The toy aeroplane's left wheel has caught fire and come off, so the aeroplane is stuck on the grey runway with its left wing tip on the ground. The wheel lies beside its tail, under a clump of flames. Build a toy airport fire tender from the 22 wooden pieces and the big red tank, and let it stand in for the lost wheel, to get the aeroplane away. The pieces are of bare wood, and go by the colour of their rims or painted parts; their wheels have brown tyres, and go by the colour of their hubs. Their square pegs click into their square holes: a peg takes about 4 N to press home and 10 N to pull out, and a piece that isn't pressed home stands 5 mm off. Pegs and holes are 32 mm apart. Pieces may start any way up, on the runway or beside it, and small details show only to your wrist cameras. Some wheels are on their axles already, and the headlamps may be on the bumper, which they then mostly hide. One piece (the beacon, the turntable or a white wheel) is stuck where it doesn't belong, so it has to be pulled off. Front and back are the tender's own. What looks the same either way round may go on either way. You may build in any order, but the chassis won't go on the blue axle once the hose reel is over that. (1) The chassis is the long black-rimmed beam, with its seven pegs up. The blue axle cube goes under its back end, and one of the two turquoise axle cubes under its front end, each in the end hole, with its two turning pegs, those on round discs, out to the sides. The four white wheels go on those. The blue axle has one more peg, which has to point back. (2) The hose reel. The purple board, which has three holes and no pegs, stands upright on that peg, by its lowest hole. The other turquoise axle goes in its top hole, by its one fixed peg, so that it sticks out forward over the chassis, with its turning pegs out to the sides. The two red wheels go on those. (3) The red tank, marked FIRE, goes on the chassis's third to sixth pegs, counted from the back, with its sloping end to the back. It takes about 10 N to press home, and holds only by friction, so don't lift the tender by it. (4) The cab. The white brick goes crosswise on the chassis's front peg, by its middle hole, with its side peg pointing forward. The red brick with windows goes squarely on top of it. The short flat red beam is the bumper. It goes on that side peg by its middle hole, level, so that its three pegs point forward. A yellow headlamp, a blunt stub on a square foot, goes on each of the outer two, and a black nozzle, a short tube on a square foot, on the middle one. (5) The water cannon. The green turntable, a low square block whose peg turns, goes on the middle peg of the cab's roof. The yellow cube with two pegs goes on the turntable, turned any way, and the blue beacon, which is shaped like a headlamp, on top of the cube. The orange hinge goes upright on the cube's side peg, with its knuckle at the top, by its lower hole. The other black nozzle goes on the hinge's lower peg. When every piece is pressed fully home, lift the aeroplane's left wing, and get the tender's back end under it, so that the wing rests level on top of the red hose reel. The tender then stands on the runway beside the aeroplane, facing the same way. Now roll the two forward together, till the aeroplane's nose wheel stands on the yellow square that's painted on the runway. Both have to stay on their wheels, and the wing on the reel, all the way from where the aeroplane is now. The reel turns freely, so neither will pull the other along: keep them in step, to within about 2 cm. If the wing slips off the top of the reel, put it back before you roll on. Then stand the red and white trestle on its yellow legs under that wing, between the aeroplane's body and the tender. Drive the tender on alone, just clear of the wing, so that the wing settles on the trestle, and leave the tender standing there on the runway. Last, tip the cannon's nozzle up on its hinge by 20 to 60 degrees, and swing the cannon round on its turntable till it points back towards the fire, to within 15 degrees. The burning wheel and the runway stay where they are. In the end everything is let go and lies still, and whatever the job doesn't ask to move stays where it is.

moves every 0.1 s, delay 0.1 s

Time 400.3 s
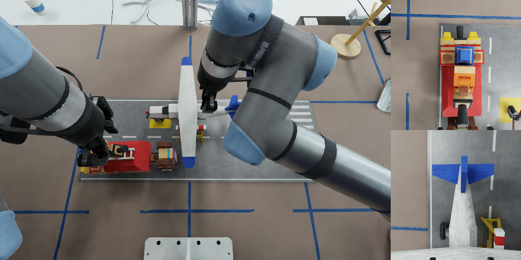C569 R508627325487599509501510400061 L453610285502600500499500600052

hold
hold
hold
hold
hold
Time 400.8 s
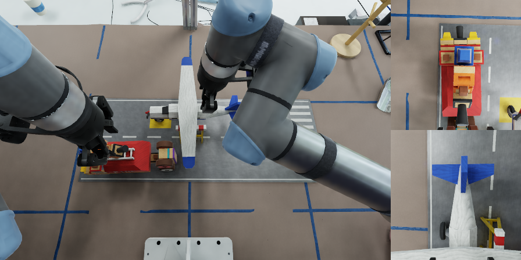C569 R508627325487599509501510400061 L453610285502600500499500600052

hold
hold
hold
hold
hold
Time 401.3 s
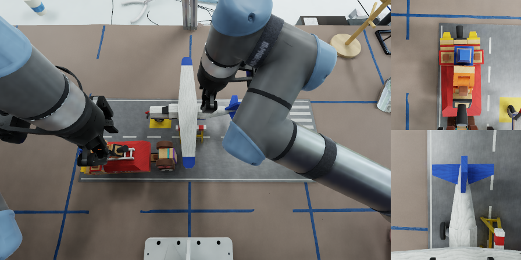C569 R508627325487599509501510400061 L453610285502600500499500600052

hold
hold
hold
hold
hold
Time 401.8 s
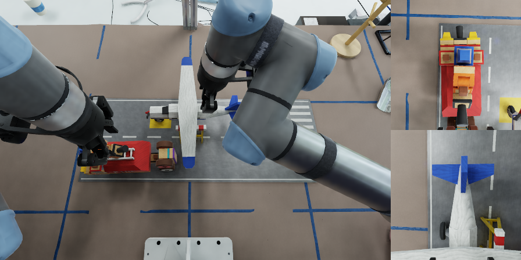C569 R508627325487599509501510400061 L453610285502600500499500600052

done
